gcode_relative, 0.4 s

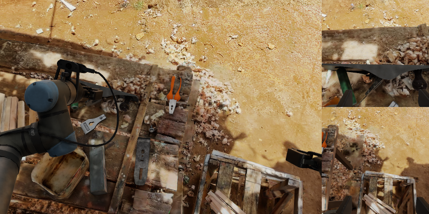R 368 -323 425, 48 2 -87, 1 -100 -2, 88. L 545 331 198, 56 0 -83, -5 -100 -3, 88. Camera 112 -22 1073, 43 9 -90, 20 -98 0

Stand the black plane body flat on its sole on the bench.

T2 G91 G1 X10.8 Y-47.1 Z-67.3 A-0.6 B-2.7 C-1.2 S87.6
